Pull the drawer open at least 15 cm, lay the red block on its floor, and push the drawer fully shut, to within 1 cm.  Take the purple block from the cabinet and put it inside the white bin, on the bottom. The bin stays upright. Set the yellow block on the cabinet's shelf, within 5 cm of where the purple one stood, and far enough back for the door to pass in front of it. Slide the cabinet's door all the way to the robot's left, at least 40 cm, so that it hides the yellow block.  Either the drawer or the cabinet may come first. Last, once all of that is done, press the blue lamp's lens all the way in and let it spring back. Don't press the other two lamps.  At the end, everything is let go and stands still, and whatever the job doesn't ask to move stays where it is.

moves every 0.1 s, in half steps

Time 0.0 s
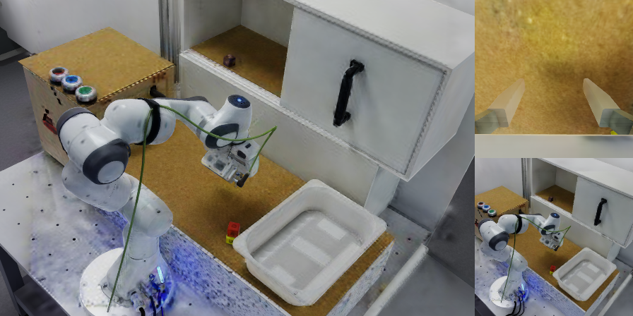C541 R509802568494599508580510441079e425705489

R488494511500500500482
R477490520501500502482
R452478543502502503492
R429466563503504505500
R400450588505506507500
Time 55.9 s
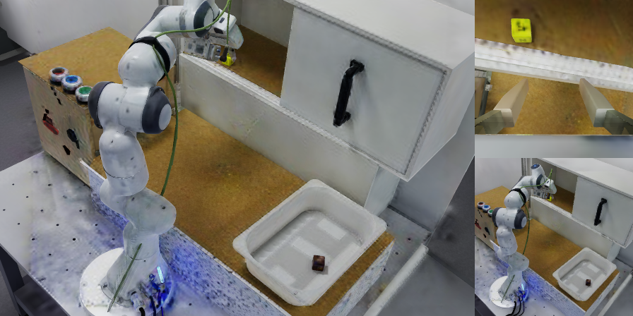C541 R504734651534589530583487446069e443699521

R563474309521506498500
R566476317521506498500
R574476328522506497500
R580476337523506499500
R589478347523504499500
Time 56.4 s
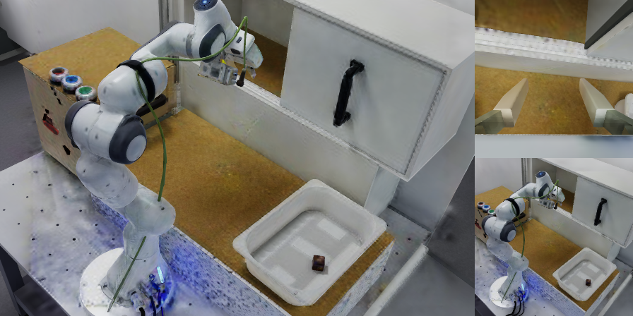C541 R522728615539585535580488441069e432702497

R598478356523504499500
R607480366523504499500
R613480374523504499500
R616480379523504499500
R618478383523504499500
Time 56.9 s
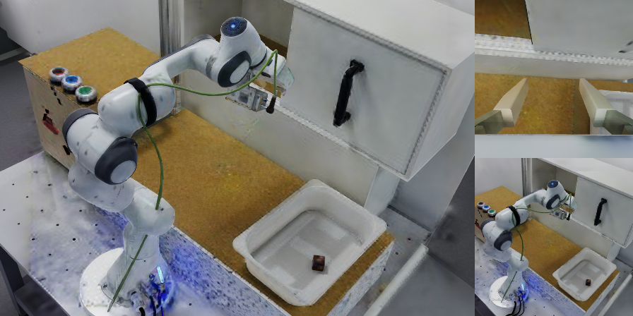C541 R545725589542580542577492437069e430704488

R618476385522504497500
R619472387522504497500
R613468396522502497500
R608468407521502498500
R603472432519502499500
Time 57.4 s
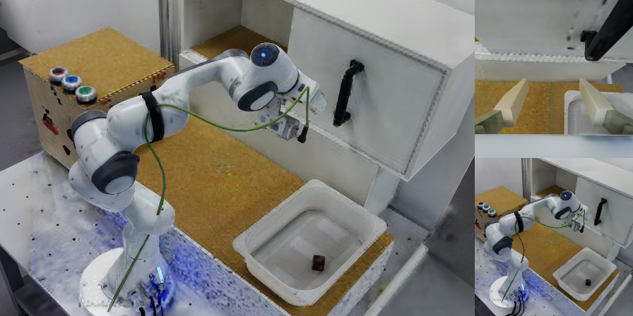C541 R567723565546575548575496434069e434705485

R600476456518502498500
R596482488513502498500
R593488512512502499500e564480548
R591494542510502500500
R592498560507500500500
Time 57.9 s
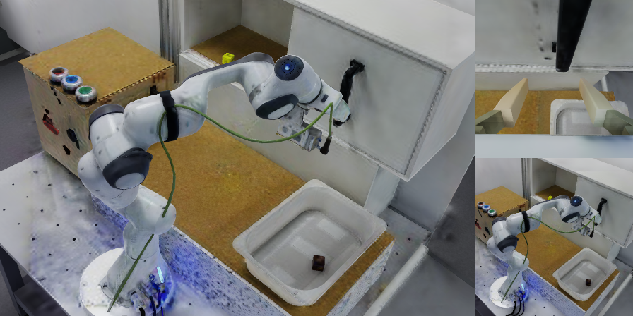C541 R581723561547572552575499434069e442703489

R582500567
R573500564
R556494549
R541488532
R527484518506502498480
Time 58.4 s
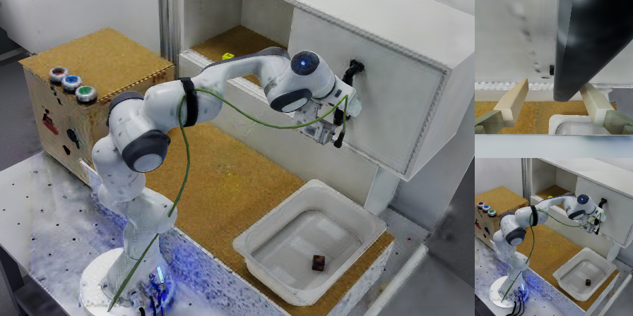C541 R590725571546573551575499434069e451700499

R517482508506502498480
R512482504509502499471
R511484505509500499480
R507484507507500500460
R505486511507500500469
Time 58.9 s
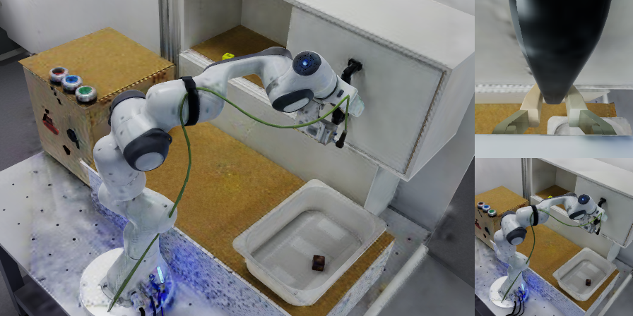C541 R592725570547572551574499433026e452700500

R505486511507498500475
R505486511504498499475
R505486511503500498475
R503486512
R503486512
R503486512
R503486512
R503486512
R490486524
R478486535
R447486561
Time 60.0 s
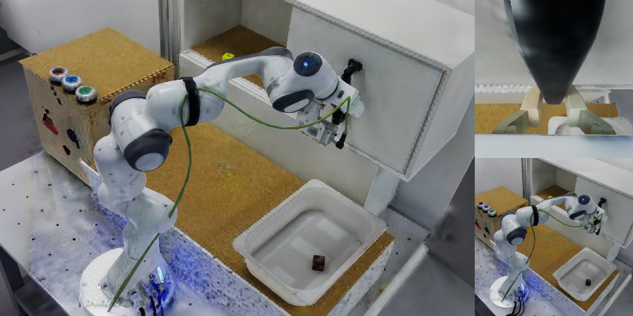C541 R592725571546572551574500433026e451700500

R418486585
R385486615
R365486631505498497490
R354486641507498495490
R352488642507500495490
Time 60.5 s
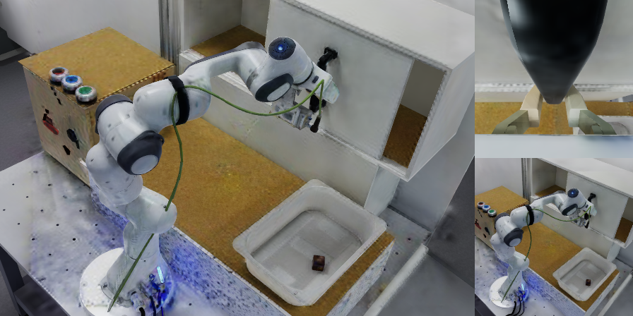C541 R574725587545573550574500433026e445701496

R355488638507500495490
R358490633507500495490
R363490630508500494490
R366492626508502494490
R368492622508502494490
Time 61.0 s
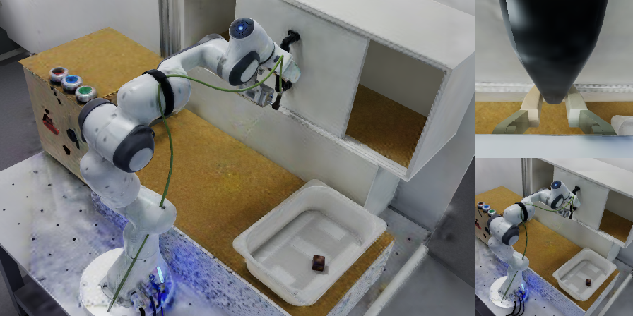C541 R548724610545574551575500434026e438701496

R369494621508502494490
R372494617508502494490
R375496612507502495490
R386496602507504495490
R393498592505504497490
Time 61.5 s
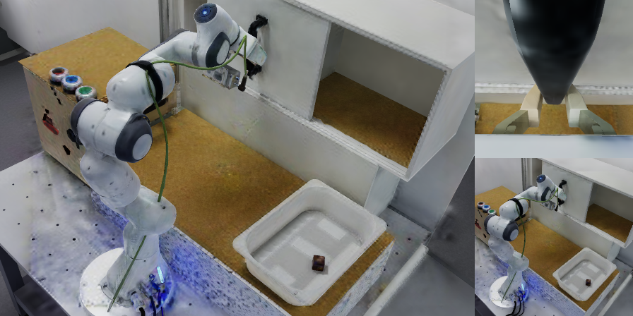C541 R524724632545572552576500435026e435700500

R411498578503504498490
R421500566
R440500551
R453500537
R466500525
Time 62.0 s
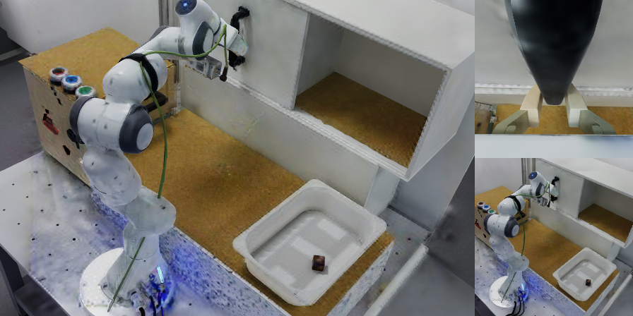C541 R511723644546571553576500435026e434700504

R474502518
R479502515
R480502514
R477502516
R474502518
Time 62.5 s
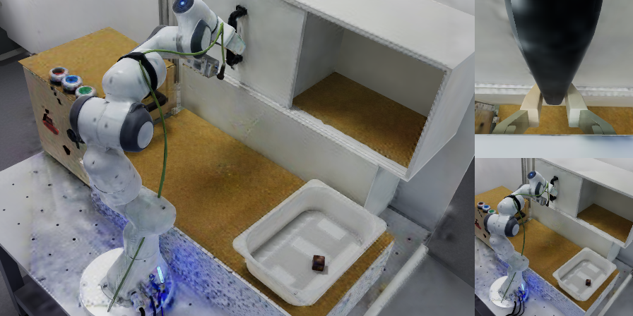C541 R510723645546571553576500435026e434700505

R470502523
R465502526
R466502525
R465502526
R465502526
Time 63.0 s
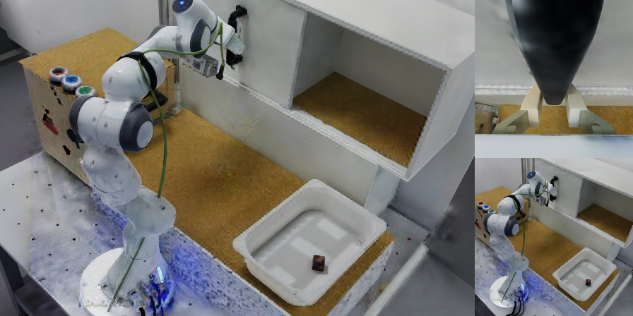C541 R510723645547571553575500434026e434700505

R465502526
R465502526
R465502526
R465502526
R465502526
R483502511502502499540
R502500496502502499540
R505502494502502499517
R514502488
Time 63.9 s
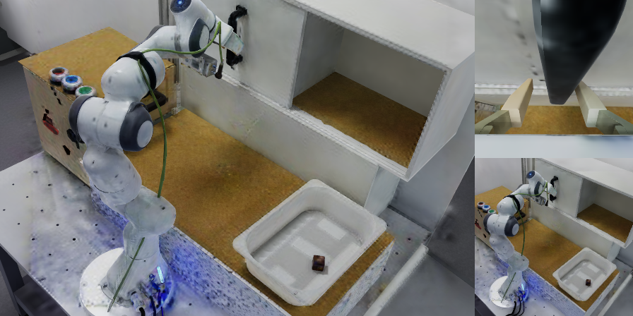C541 R509723646546571553576500434054e434700505

R512502489501504502493
R510504490
R509504492
R507504493
R491504480500502500518
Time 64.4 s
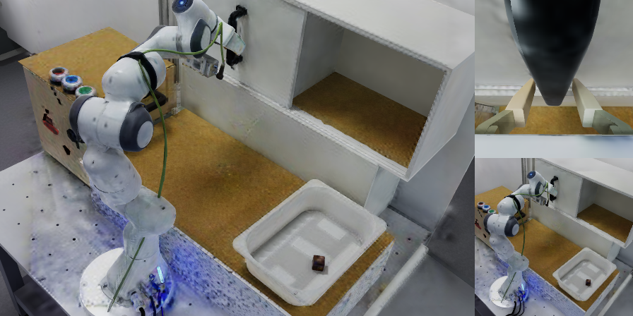C541 R510723645547571553575500434054e434700504

R475504466500502500518
R445504438500502500509
R419504413
R377508402493498505500
R347512401487494506500
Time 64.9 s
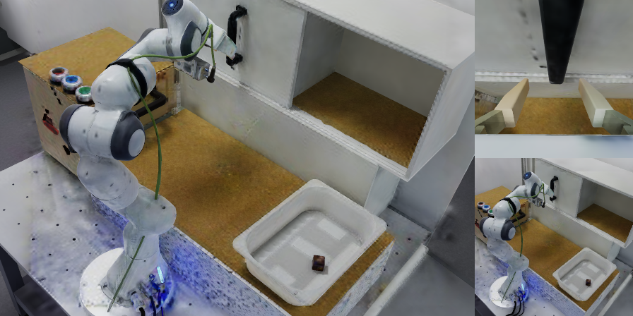C541 R500722637545572553576500435068e429702497

R322518428481490511460
R313524456476486511460
R312528481473484514460
R319528498470482513466
R322522505469482514480
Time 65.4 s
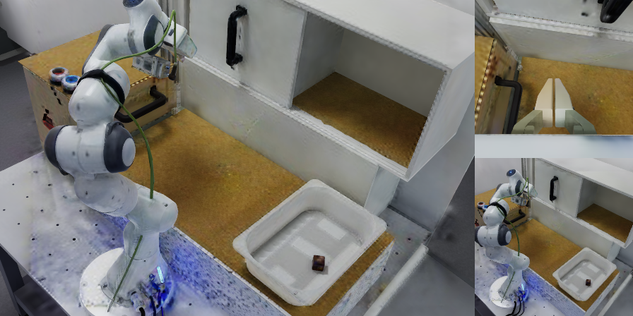C541 R464727630534583545583496445001e425706487

R324514512470482516500
R323512517468484517500
R323514522468484517500
R323514524467484515500
R323514524465482517500
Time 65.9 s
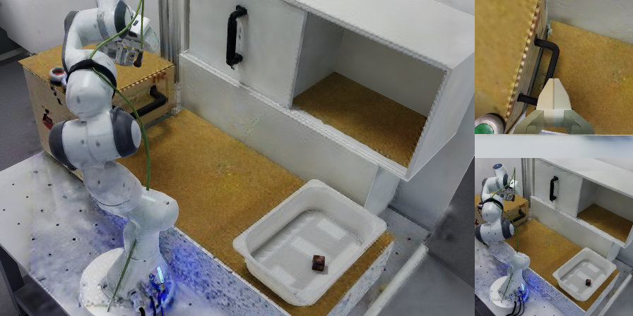C541 R430730630521592532590494457000e427703495

R322514523466482518500
R320512524466482518500
R324510523466484518500
R328510521465484517500
R342510521468486517500
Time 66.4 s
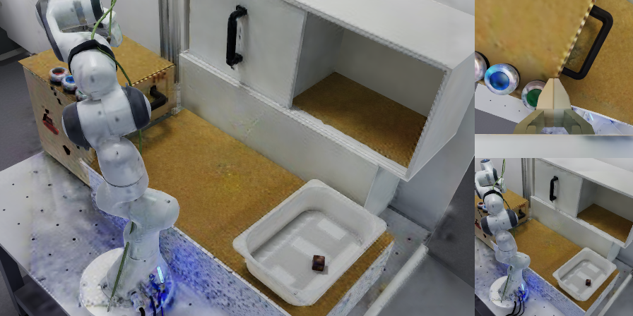C541 R399733632510598518595496470000e430700511

R356510523470488516500
R385518523473490514500
R408528522475490510500
R436546520483494504500
R451560517490498500500
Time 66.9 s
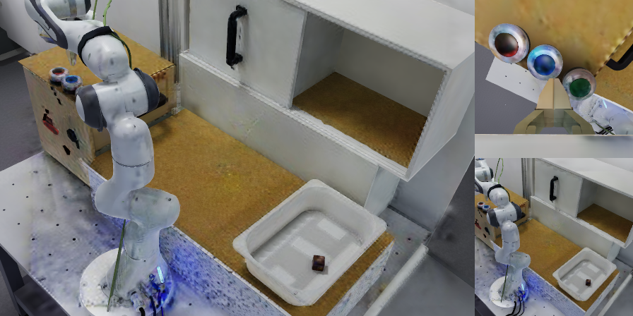C541 R374740634498600501598502480000e434701533

R472570512
R484574509501504494500
R498570504503504493500
R506562501504504492500
R509546499504506492500
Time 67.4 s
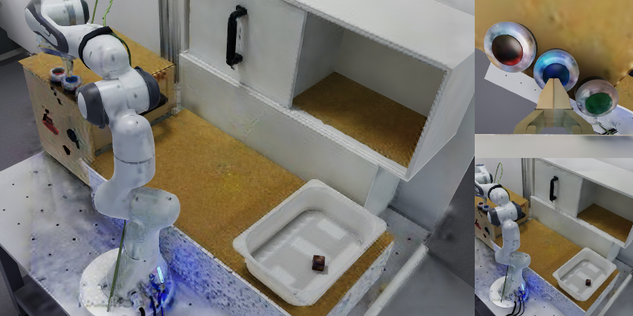C541 R370752636497600498598502481000e434702536

R511532498504506492500
R512524497505506494500
R512520497505504494500
R514520495505504494500
R515526494504504492500
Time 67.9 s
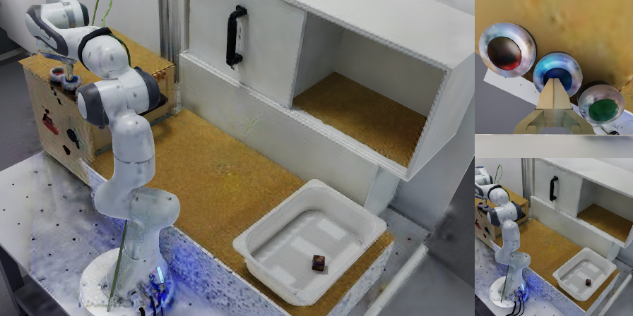C541 R369755636497600499598503481000e434702536

R515530494503504493500
R515536494503504493500
R515536494501504494500
R515534494501504494500
R515534494500504493500
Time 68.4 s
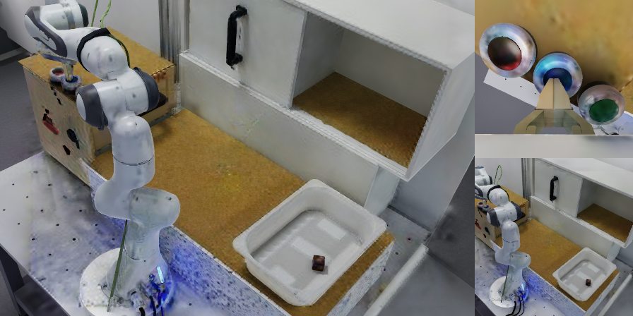C541 R369755636497600500598503481000e434702534

R515534494498504494500
R515534494498504494500
R515534494498504494500
R515534494498504494500
R515534494498504494500
R511516495498504494500
R509498496498504494500
R509462496498504494500
R508426497498504494500
R517400496499504496540
R523392499501504494540
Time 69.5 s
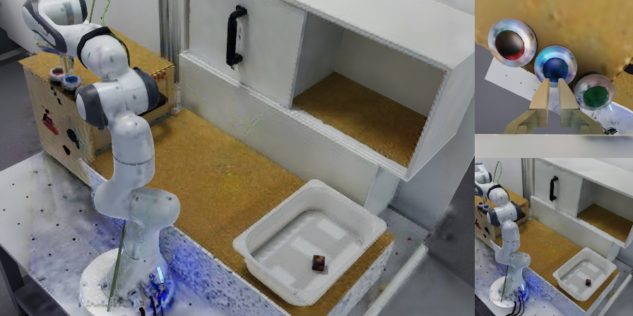C541 R370748634498600500598502481012e433702535

R528408502501504494540
R531426506499504496540
R523450509499504496534
R520468511499504496517
R514484510498504494500
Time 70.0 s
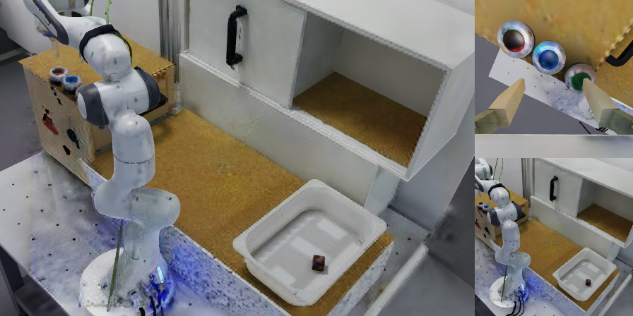C541 R373734633498600501598503481079e434702536

R511494509498502494500
R510498508498502494500
R510498508499504496500
R510498508501504494500
R510498508501504494500
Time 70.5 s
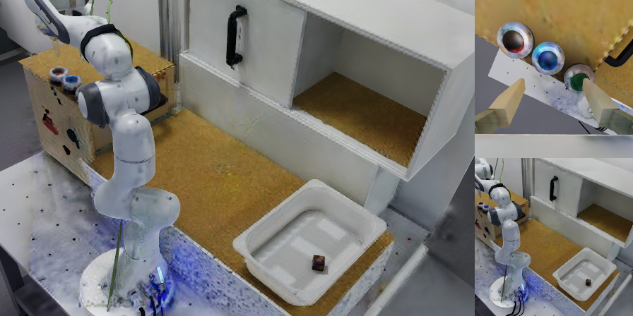C541 R374733634498600500598502481079e434702537

R508498504499504496500
R504498502
hold
hold
hold
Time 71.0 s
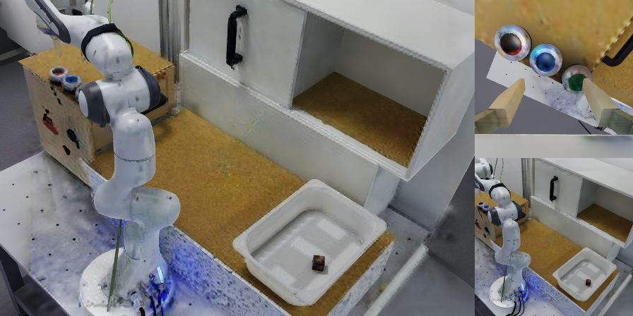C541 R375733634500600500598500479079e434703539

hold
hold
hold
hold
hold
